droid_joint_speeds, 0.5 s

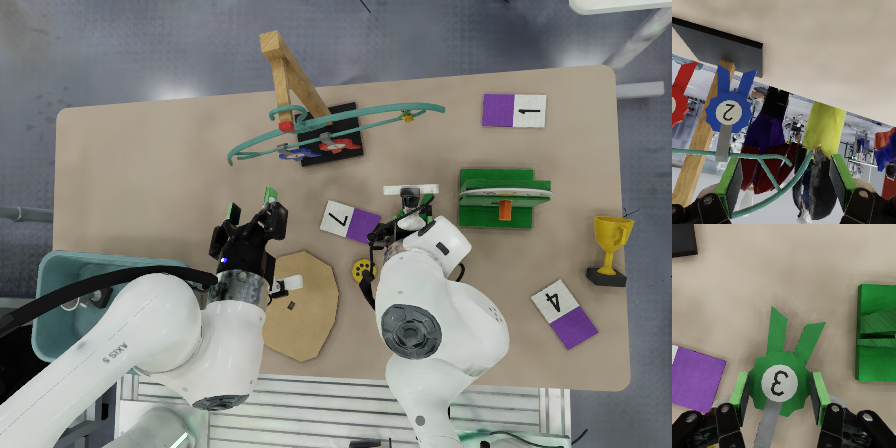R joints 38 -2 -16 -143 -32 163 53, 516 -198 50, 44 1 -90, 0 -100 -2, 58. L joints -32 2 -7 -129 88 142 47, 551 75 150, 84 10 -54, -29 92 -28, 78. Camera 467 -210 860, 5 19 -98, 1 -98 -19

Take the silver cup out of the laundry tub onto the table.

[0.00, 0.00, 0.00, 0.03, -0.11, 0.00, -0.19, 0.80, 0.08, -0.27, 0.10, -0.26, -0.29, 0.23, 0.20, 0.10]
